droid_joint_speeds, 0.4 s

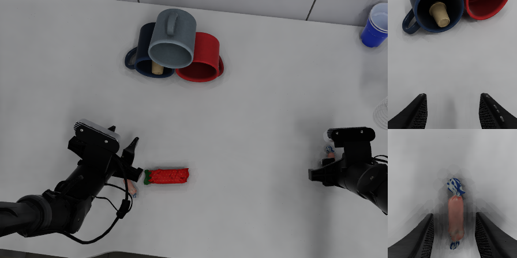R joints 0 111 -43 36 5 -43, 357 -268 13, 40 9 -91, 20 -98 -1, 37. L joints -31 105 -25 -18 -42 10, 342 164 70, 78 -22 -59, -31 -95 -6, 45. Camera 105 -9 874, 32 4 -95, 13 -99 0

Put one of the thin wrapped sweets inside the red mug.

[0.00, 0.00, 0.00, 0.18, 0.00, -0.18, 0.62, 0.07, -0.15, 0.23, 0.27, 0.01, -0.13, 0.54]
